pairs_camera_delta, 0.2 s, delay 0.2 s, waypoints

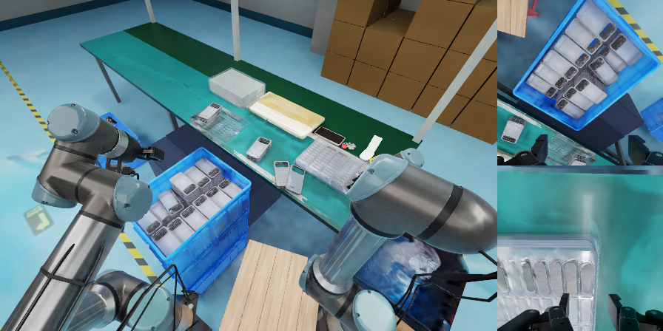R 475 85 1075, -28 35 89, -68 58 -44, 47. L -321 -19 741, 3 20 98, -100 -2 4, 88. Camera 960, -1 -65 -76

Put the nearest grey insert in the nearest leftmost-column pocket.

R: position x=+2 y=+14 z=+19 rotation rx=+0.0 ry=-0.6 rz=-0.7 grip=-30
